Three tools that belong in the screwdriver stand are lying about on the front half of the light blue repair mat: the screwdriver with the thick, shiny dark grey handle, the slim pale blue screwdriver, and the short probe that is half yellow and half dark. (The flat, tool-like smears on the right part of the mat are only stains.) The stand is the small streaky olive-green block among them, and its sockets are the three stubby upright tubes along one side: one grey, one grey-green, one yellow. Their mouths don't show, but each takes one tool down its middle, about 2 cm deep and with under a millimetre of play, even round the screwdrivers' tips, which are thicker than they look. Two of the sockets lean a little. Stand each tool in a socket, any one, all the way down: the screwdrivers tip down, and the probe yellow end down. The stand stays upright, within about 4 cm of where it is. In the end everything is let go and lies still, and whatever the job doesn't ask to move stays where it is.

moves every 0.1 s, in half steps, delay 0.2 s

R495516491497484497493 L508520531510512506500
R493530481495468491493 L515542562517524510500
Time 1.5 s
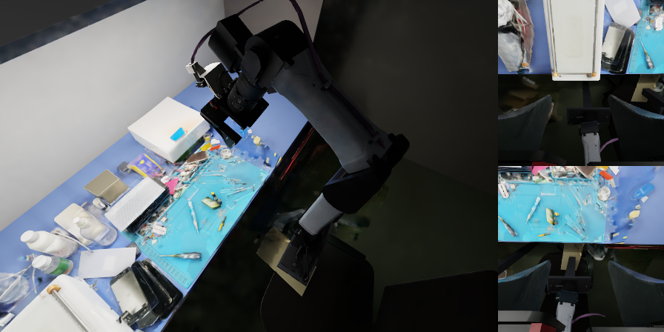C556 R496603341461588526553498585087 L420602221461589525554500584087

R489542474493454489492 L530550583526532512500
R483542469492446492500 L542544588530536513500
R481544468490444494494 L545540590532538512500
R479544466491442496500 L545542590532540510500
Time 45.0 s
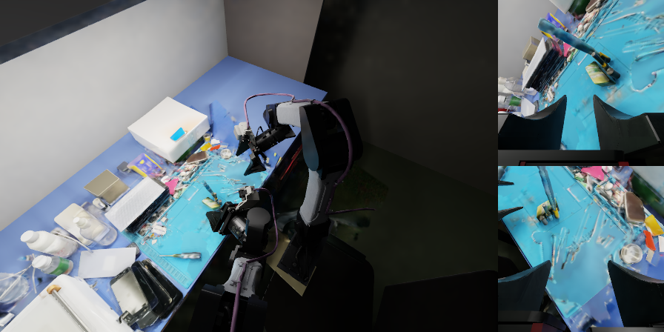C556 R495656352417547471467500594087 L474663311437525574563571530040

L481472484488506509500
L484476488497500505500
L482476486
L482474486
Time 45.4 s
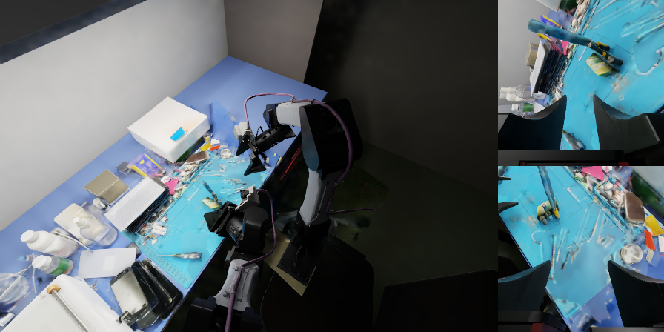C556 R495656352417547471467500594087 L474663310441532574560578514040

L482474486
L484478488
L489490490
L494500493
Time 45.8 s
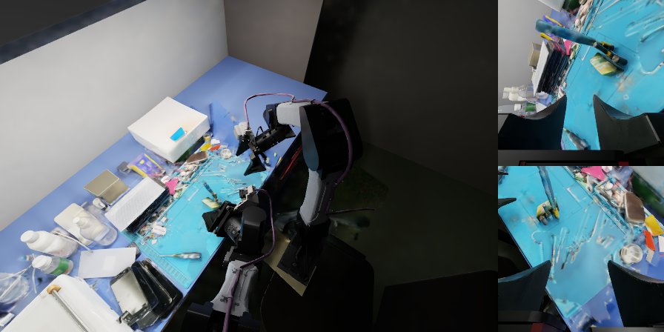C556 R495656352417547471467500594087 L472660309440531574560578516040

L497502495
L497500497
hold
L493500489485504506500
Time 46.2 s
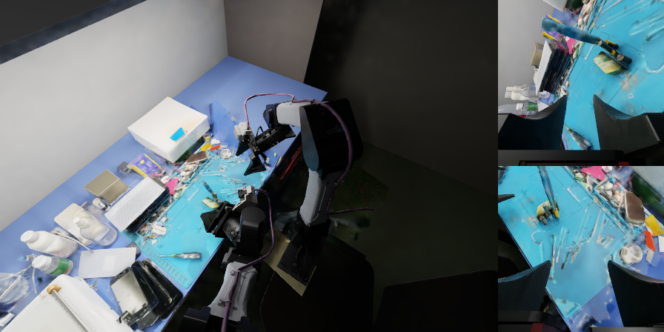C556 R495656352417547471467500594087 L472660308440531573560579515040

L489500482470510510500
L489496480462516512500
L493492488461522510500
L498494492461526508500
L499494496460528506500
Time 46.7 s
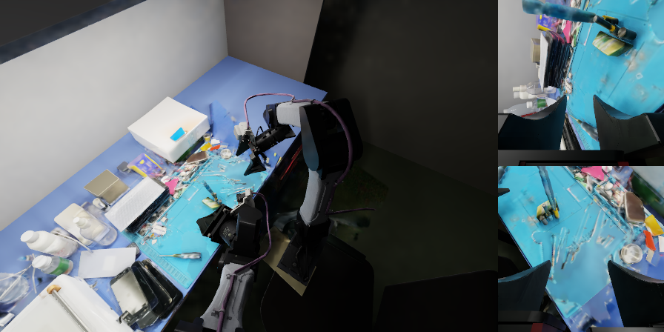C556 R495656352417547471467500594087 L468661303439542568554584497040

L500490500462528506500
L502484506466528503500
L503480512467530501500
L501480512467530499500
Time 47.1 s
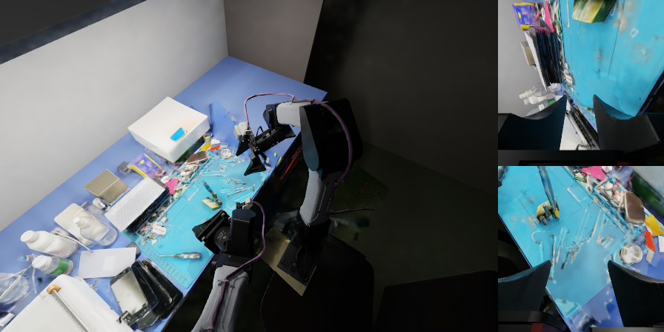C556 R495656352417547471467500594087 L465663295444558558546581464040

L501482510466532497505
L503484510468532496505
L503484510467534494500
L503484510467534492500
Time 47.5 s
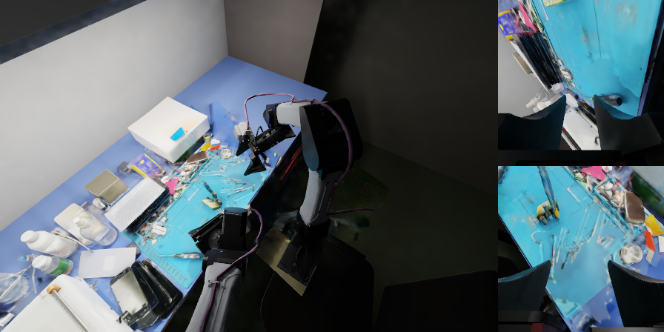C556 R495656352417547471467500594087 L463663292449570549540571442043

L501486510466534490500
L503486510468534488500
L502488508469534485500
L502492508469536484500
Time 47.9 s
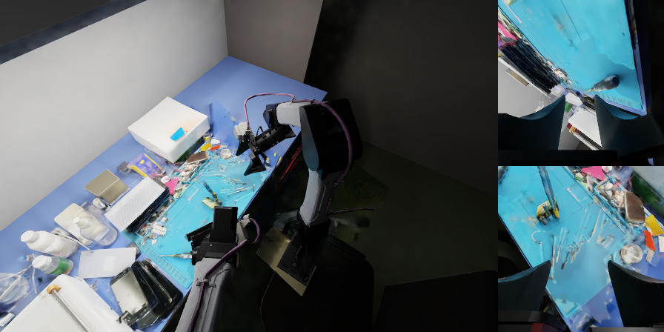C556 R495656352417547471467500594087 L461663287456582536532552421044

L502496506468536482500
L502500506468536480500
L502508506467536476506
L501516504464536474506
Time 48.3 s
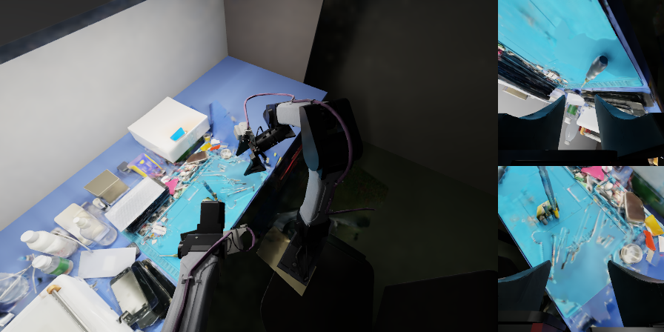C556 R495656352417547471467500594087 L458662282466592520521529406044

L502532501463536471500
L501544498463536469500
L506536509477526475500
L513526519489518482500
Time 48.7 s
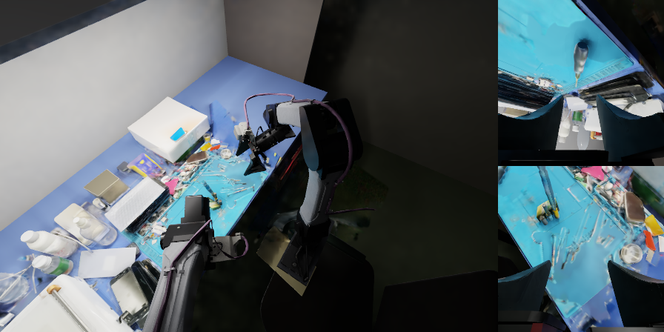C556 R495656352417547471467500594087 L455663277478598503509506401050

L516516523499510488500
L516514521499506490500
L513514519500504492500
L513514519500504492500
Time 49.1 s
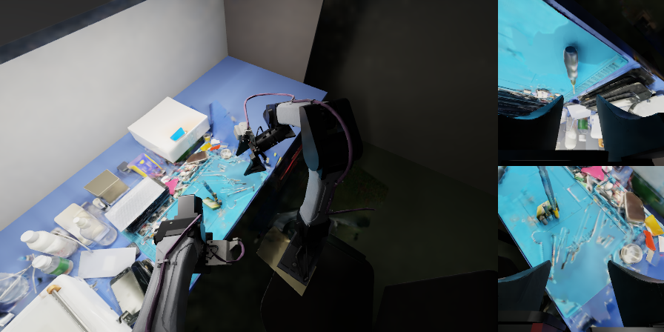C556 R495656352417547471467500594087 L455665277482598500503501400050

L510512514500502494500
L509508510
L506504507
L503500503
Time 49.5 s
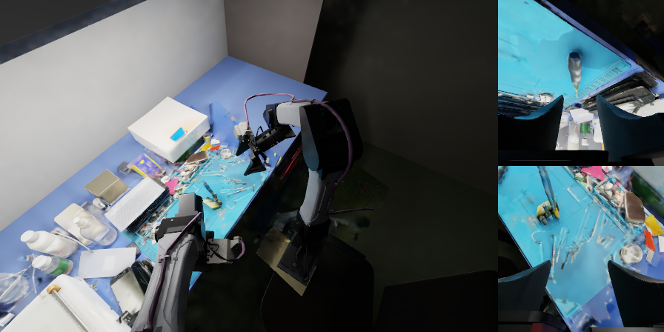C556 R495656352417547471467500594087 L456666279485599500502500400050

hold
hold
L501514504
L502526506500502500500
L502534506
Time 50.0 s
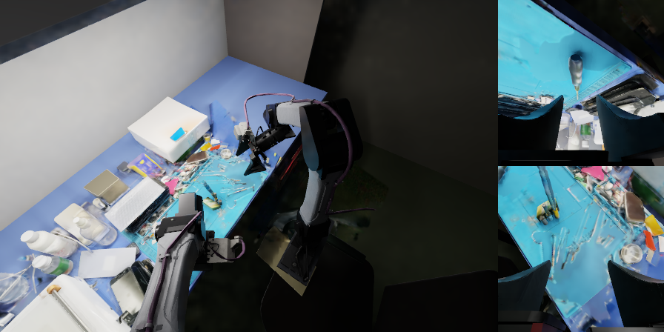C556 R495656352417547471467500594087 L456666279486599500502501400050

L503530497
L504528491
L505528488
L505532486494502500500
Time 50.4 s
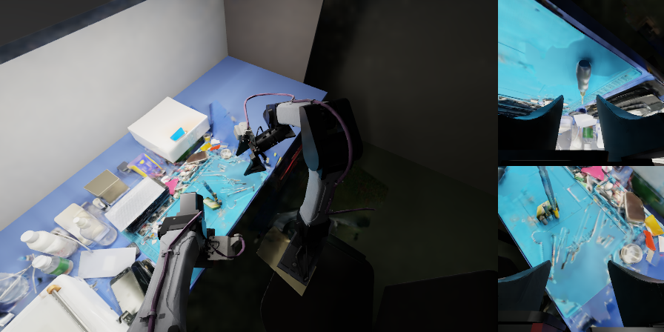C556 R495656352417547471467500594087 L456670282486599502502503400050

L506532482492502500500
L505534480492502500500
L505532480494502500500
L504532478494502500500
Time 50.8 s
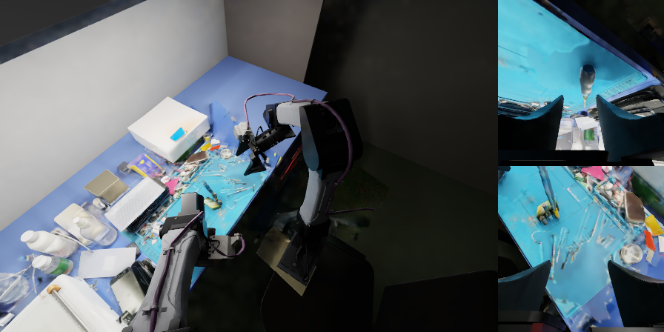C556 R495656352417547471467500594087 L456672283486599503501503400050

L504526478492502500500
L504522478492502500500
L505518480494502500500
L505516480494502500500
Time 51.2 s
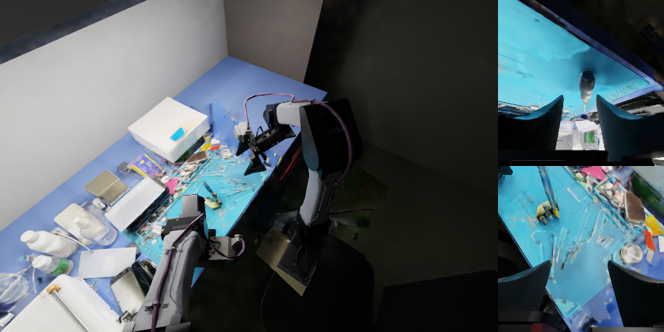C556 R495656352417547471467500594087 L456674283486599503501503400050

L505516480494502500500
L503516481494502500500
L503512487
L502506493
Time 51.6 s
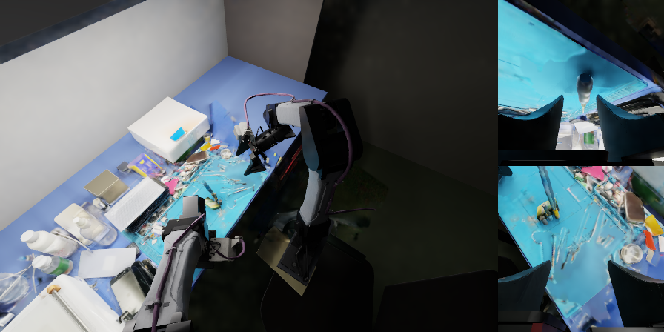C556 R495656352417547471467500594087 L456675281486599501501501400050

L501502496
hold
hold
hold
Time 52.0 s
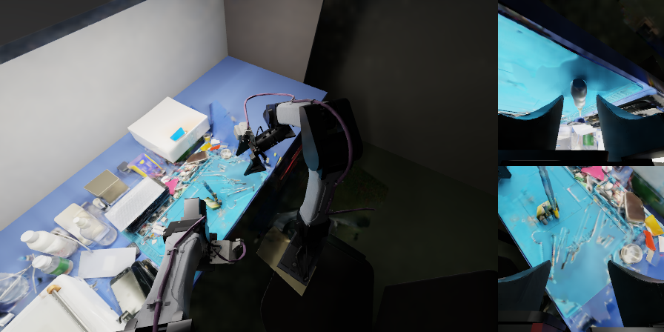C556 R495656352417547471467500594087 L457676280486599500500500400050

hold
L498498501501500502460
L498498501501500502460
L498498501501498502468
L498498501501498502483
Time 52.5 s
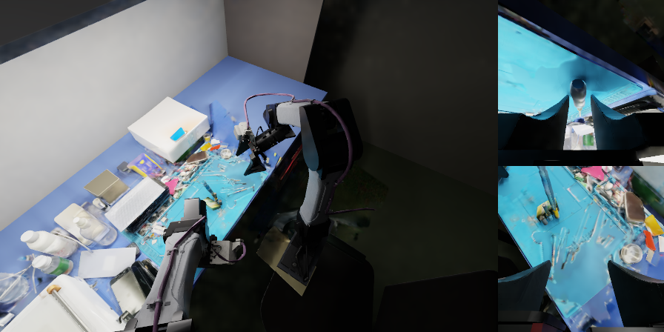C556 R495656352417547471467500594087 L457676280486599500500500400025

L498498501501500502483
L498498501501500502483
L502470508507494502490
L508442514514488505490
L512422530529478507490
L515404548541470508490
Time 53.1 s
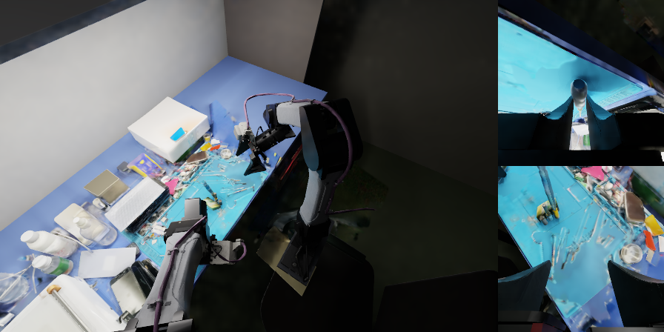C556 R495656352417547471467500594087 L457676280486599500500500400018

L513402557550464507490
L514408560553460506490
L513418555553458504490
L513422550552458503490
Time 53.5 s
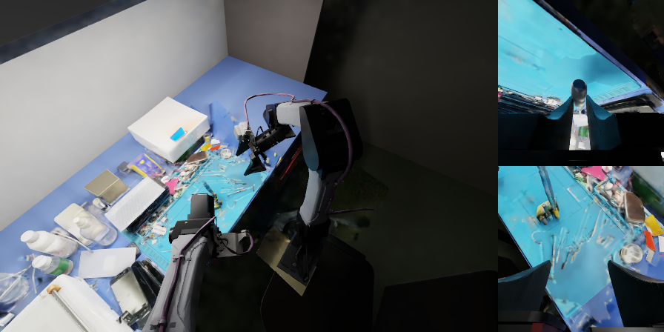C556 R495656352417547471467500594087 L461668285483598513511515402018

L512428544551458499490
L512434536549458497490
L512442530546458494490
L514446527545460492490
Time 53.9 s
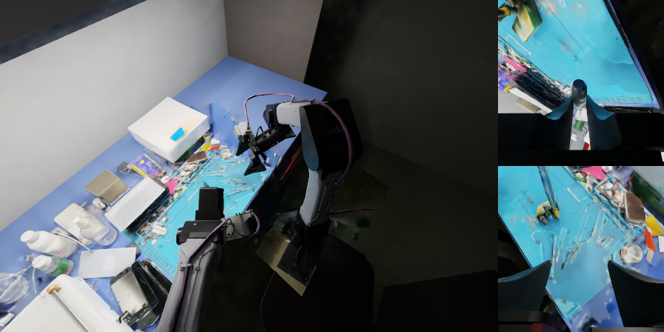C556 R495656352417547471467500594087 L465659294478591535526540412018

L514448527546460488490
L511448526546462486490
L511448526547462483490
L511450526547464483490
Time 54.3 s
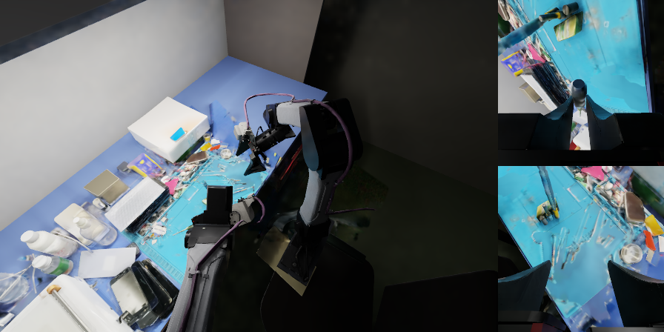C556 R495656352417547471467500594087 L468655301475582551542557429018

L513452524547466481490
L513452524546466479490
L513452524546468477490
L511452524547468475490
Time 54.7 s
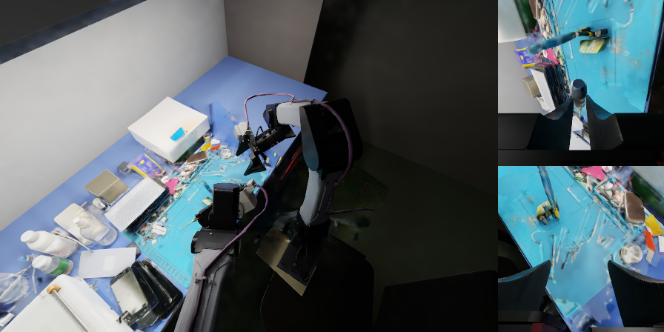C556 R495656352417547471467500594087 L472650308472569566557567453018

L511454524547470473490
L511456524546470471490
L513458524546472469490
L513464524546474469490
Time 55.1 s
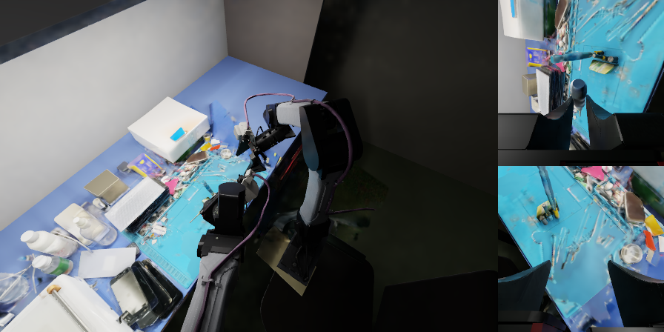C556 R495656352417547471467500594087 L475647313471557577568568474018

L510470522543476468490
L510478522541478466490
L510488522538480465490
L511498524536482465490
